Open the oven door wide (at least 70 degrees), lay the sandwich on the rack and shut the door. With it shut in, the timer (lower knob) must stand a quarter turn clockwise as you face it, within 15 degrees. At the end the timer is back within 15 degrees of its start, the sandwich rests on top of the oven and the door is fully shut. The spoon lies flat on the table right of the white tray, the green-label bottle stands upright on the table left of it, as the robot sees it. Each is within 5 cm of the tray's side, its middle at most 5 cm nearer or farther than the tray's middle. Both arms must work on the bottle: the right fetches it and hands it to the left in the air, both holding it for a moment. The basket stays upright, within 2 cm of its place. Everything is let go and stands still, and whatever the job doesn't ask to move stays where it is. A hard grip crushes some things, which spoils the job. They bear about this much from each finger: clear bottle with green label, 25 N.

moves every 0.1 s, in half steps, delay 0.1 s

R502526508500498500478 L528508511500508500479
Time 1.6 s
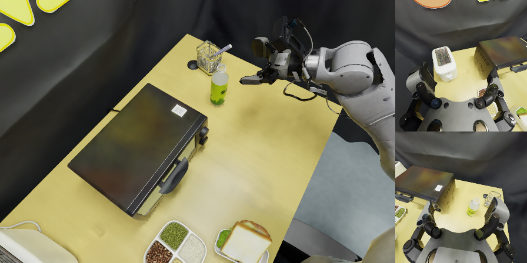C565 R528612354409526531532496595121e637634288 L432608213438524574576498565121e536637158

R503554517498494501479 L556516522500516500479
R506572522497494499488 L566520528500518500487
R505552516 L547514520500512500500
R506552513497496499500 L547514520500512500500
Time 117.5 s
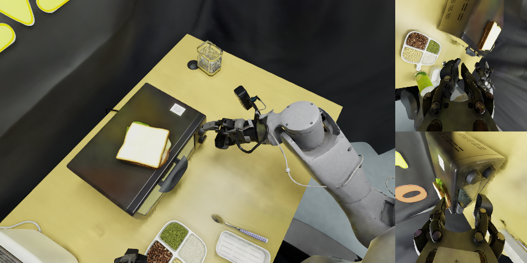C565 R506643315419555521553584487069e610641253 L467623241492574566492433574000e487563122

hold
hold
hold
hold
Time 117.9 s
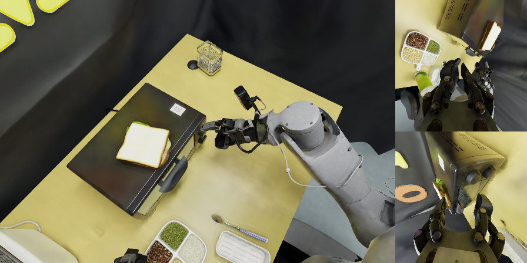C565 R506643315419555521553584487069e610641253 L467623241492574566492433574000e487563122

done
